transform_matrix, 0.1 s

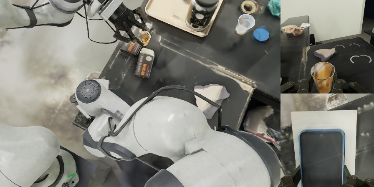R 253 192 7, -1 0 -100, 94 -33 -1, 78. L 546 168 176, -15 -90 -40, -97 21 -10, 39. Camera 159 -15 1009, 23 12 -97, 46 -89 0
right matrix: 0.328 0.945 -0.007 0.253 0.945 -0.328 0.003 0.192 0.001 -0.007 -1.000 0.007; gripper: 0.078
left matrix: -0.170 -0.973 -0.154 0.546 -0.373 0.208 -0.904 0.168 0.912 -0.096 -0.398 0.176; gripper: 0.039

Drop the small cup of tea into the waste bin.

right matrix: 0.327 0.945 -0.005 0.252 0.945 -0.327 0.003 0.191 0.001 -0.006 -1.000 0.009; gripper: 0.038
left matrix: -0.169 -0.974 -0.154 0.546 -0.370 0.207 -0.905 0.168 0.913 -0.096 -0.396 0.176
